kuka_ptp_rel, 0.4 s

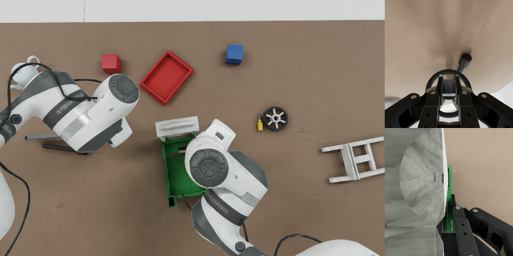R joints 10 16 30 -116 -20 137 47, 492 -20 67, 16 3 -99, 11 -99 -1, 8. L joints 16 27 -48 -103 44 90 50, 534 334 75, -19 57 -80, -97 -2 22, 21. Camera 454 0 873, 12 0 -99, -1 -100 0

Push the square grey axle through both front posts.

R: PTP_REL {A1 0.83, A2 -3.93, A3 -0.31, A4 -4.00, A5 -3.23, A6 3.73, A7 3.75}
R: GRIP(0.0)
L: PTP_REL {A1 -0.15, A2 -0.26, A3 0.20, A4 0.42, A5 -0.57, A6 -0.35, A7 0.49}
L: GRIP(0.4)
